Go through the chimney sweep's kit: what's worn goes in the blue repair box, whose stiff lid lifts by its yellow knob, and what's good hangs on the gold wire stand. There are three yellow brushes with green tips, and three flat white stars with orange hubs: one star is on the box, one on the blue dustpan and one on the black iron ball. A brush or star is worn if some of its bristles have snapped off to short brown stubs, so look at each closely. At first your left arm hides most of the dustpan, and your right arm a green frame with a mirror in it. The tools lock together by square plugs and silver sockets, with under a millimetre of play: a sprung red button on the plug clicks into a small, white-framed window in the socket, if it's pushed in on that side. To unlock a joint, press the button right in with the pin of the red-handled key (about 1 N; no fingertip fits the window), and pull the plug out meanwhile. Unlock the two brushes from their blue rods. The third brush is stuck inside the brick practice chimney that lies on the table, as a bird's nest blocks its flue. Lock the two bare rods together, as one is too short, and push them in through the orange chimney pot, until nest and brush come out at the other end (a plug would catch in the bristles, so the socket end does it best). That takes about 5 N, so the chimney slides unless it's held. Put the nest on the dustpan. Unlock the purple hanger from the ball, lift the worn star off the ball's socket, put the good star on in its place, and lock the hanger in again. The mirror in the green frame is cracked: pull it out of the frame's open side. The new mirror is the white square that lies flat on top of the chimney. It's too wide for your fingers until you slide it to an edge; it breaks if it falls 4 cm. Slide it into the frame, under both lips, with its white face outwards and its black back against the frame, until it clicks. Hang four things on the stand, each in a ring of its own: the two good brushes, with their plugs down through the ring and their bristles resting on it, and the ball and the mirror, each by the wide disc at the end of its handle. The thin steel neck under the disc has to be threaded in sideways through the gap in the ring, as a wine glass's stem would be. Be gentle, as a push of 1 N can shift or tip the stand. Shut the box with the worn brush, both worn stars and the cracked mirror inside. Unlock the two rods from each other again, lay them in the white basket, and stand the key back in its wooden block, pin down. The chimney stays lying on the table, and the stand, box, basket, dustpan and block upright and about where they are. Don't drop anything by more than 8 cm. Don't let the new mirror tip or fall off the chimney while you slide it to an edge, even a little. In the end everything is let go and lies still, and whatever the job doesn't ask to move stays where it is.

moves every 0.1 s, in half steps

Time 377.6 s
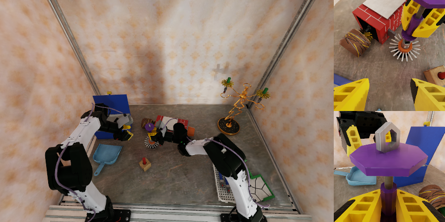C547 R468669370404504528528498596016 L444666369564571528541498409054

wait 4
R504506498
R507512498
R511516495
R514520495
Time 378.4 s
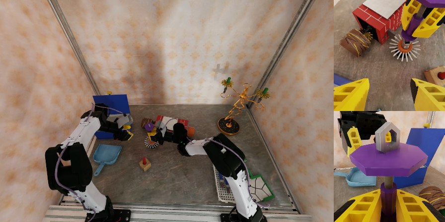C547 R467668370404503528527497596016 L444666369564571528541498409054

R514520495
R514522495
R513524492495500496490
R511526491495500496490
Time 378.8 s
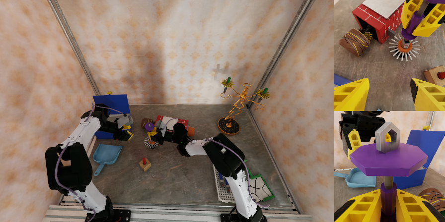C547 R467668369404502528528496596016 L444666369564571527541498409054

R511526491494500495490
R509520494495500496490
R504508498
R503504500
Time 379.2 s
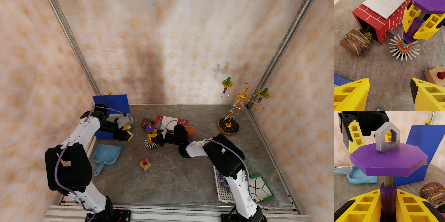C547 R468671368404504528527497596016 L444666369564571528541498409054

hold
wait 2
R503498500
hold
hold
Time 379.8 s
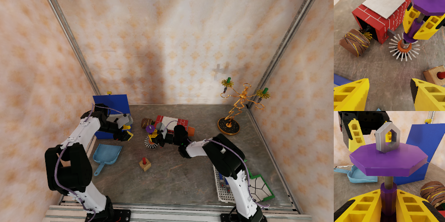C547 R468671368404504528527498596016 L444666369564571528541498409054

R502496501
R502496501
R502496501
R500496500
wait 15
R499496502
R499496502
hold
hold
R499496502
hold
hold
hold
hold
hold
hold
hold
hold
hold
hold
hold
hold
hold
R500506500
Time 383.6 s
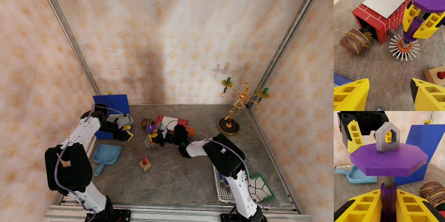C547 R469671369404504528528498596016 L444666369564572528541498409054

R500512500498500499490
R500516500
R500522500497500498490
R498528499495500496490
R500530500495500496490
R500536500495500494490
R498542499495498494490
R500544500492500494490
R499550502493500492490
R499556502491500491490
R499560502491500491490
R500566500490500490490
R500568500490500490490
R501566498490500490490
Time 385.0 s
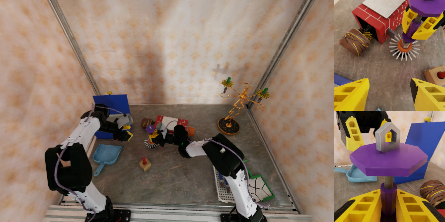C547 R469672369404505528528498596016 L444666369564572528541498409054

R501570498490500490490
R500572497488500489490
R500572497488500489490
R500572497490500490490
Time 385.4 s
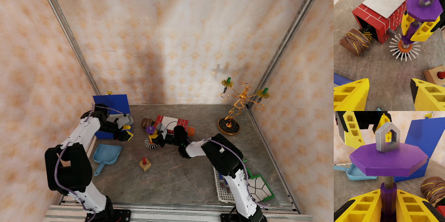C547 R469674369404506528528499596016 L444666369564572528541498409054

R501574496488498489490
R501576496488498489490
R501574496488498489490
R501572496488500489490
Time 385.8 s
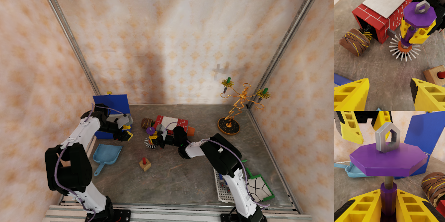C547 R469677369404508528528500596016 L444666369564572528541498409054

R501568496490500490490
R501566496490500490490
R502564494490500490490
R502564494490498490490
R502564494490498490490
R502564494490500490490
R502564494489500492490
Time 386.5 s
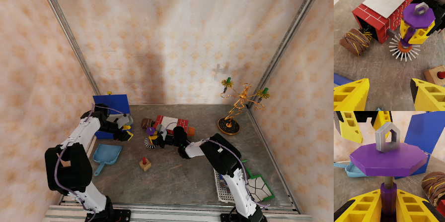C547 R468678369404507528528500596016 L444666369564572528541498409054

R502562494489500492490
R503562492487500491490
R500500500500500500490
hold
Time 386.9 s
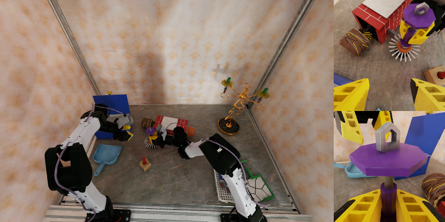C547 R468678369404506527527499596016 L444666369564572528541498409054

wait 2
R498486499
R495468496500500497490
R495468496
R495470496
R498470499
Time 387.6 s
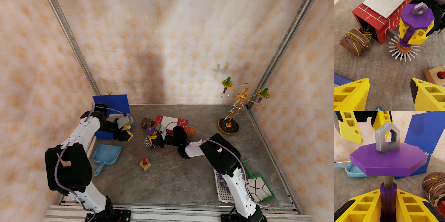C547 R468678369404508527527500596016 L444666369564572528541498409054

R500470497
R500470497
R500470497
R500470497
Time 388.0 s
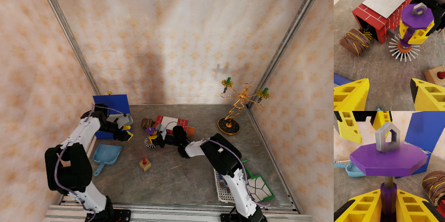C547 R468678369404510527527502596016 L444666369564572528541498409054

R500470500
R500472500506500505490
R500472500506500505490
R499472502508500506490
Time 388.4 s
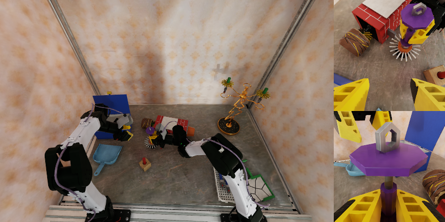C547 R468678369404511527528503596016 L444666369564572528541498409054

R499472502508500506490
R499474502508500506490
R499474502508500506490
R499476502508500506490
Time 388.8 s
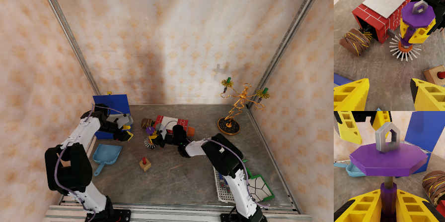C547 R468677369404511527528502596016 L444666369564572528541498409054

R499480502506500505490
R499484502505500506490
R499488502504500505490
R499490502
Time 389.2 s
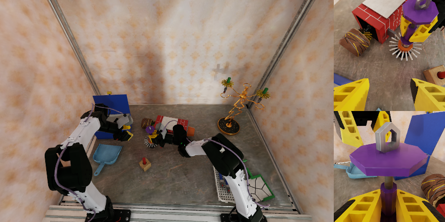C547 R468675369404509527528501596016 L444666369564572528541498409054

R500494500
hold
hold
hold
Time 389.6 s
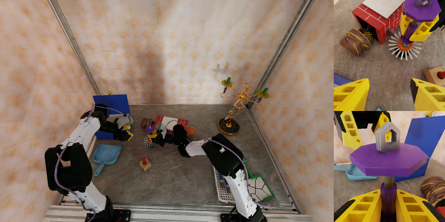C547 R468674369404508528528500596016 L444666369564572528541498409054

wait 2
R500468500
R500434500
R526422499498508499490
R551424498498516499490
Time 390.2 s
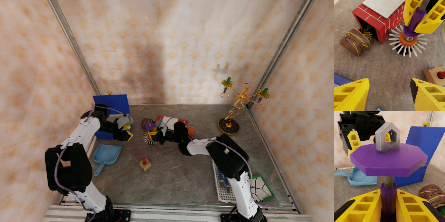C547 R469663369404504528528498596016 L444666369564572528541498409054

R567450497495522496490
R582488503489528492490
R588514512483532490490
R592520513481534489490
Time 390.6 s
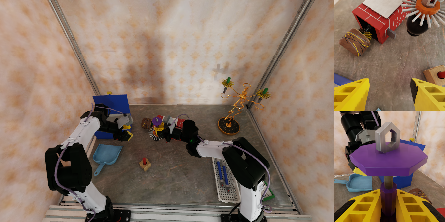C547 R481653367408502539539496592016 L444666369564572528541498409054

R566524511483526490490
R567516510486526492490
R574514507488528493490
R591518504486532492490
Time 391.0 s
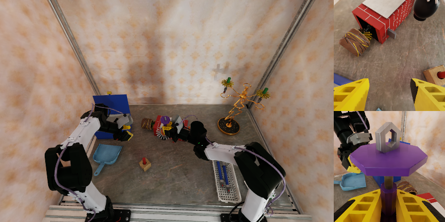C547 R491650367413503550550498587016 L444666369564572528541498409054

R570520509486526492490
R572518510488526493490
R576526508486528492490
R592536503483532493490
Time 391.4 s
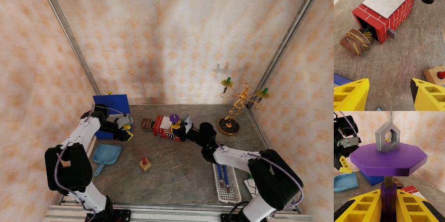C547 R502647366420503560560498580016 L444666369564572528541498409054

R571536507483526493490
R573530509485526494490
R577532507485528494490
R593536501485532494490
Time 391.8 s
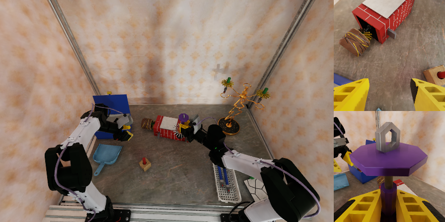C547 R514645366429503570570499572016 L444666369564572528541498409054

R572536503485526494490
R572532506485526494490
R577534507485528494490
R592536503483532493490
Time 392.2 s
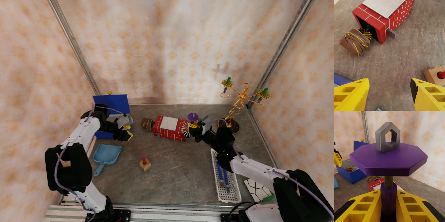C547 R525643366438503578578499562016 L444666369564572528541498409054

R572538503485526494490
R574536504484526495490
R576540504482526494490
R592542503479530495490
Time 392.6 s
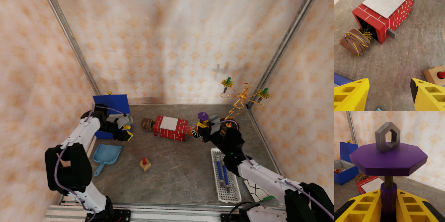C547 R537641366449503586586499552016 L444666369564572528541498409054

R572542503482526494490
R570540502482526497490
R576544501481526496490
R592544500480530497490
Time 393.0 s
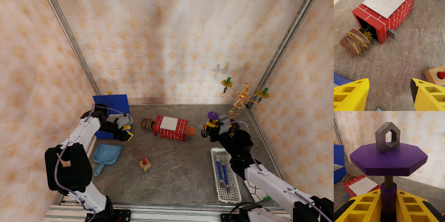C547 R549640365460503592592500540016 L444666369564572528541498409054

R572542503481524496490
R570540502482524497490
R573544501480526497490
R590542499480530497490
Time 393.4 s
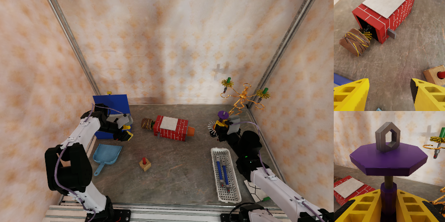C547 R560639365472504596596500528016 L444666369564572528541498409054

R570542499481524499490
R570540499481524499490
R574544500481524499490
R592544500480530500490
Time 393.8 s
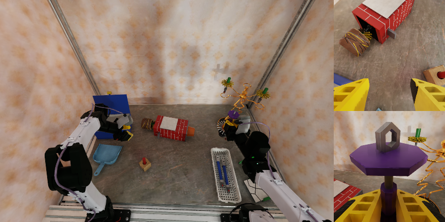C547 R572637364485505599599500515016 L444666369564572528541498409054

R570542499481524499490
R567538500482522501490
R573536499482524501490
R590530499483528500490
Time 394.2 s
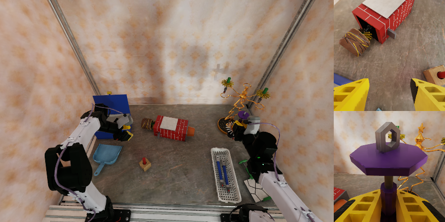C547 R584638363498507600600501502016 L444666369564572528541498409054

R569526501484522501490
R557520517487518501490
R550514529490514500490
R552508538490514500490
